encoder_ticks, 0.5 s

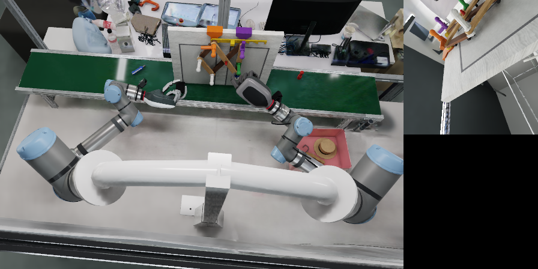R joints 45 -67 122 -176 -87 200, 623 -100 449, 69 51 -51, -2 72 69, 46, tips -34 99 204, -32 160 205, -24 122 123, -46 121 109, -64 115 91. L joints -60 -111 -103 -17 140 -137, 630 183 341, 83 -56 -5, -53 -76 -37, 33, tips 40 105 197, 36 153 198, 26 121 119, 47 120 105, 66 113 87. Camera -203 24 1623, 40 3 -92, 8 -100 0
2557,1282,3441,50,1057,4327,46,-34,99,204,-32,160,205,-24,122,123,-46,121,109,-64,115,91,1368,787,875,1858,3643,487,33,40,105,197,36,153,198,26,121,119,47,120,105,66,113,87

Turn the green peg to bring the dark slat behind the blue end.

2596,1323,3373,76,1035,4360,54,-34,99,204,-33,160,204,-24,122,123,-46,121,109,-64,115,91,1239,891,1012,1382,3655,-72,33,40,105,197,36,153,198,26,121,119,47,120,105,66,113,87
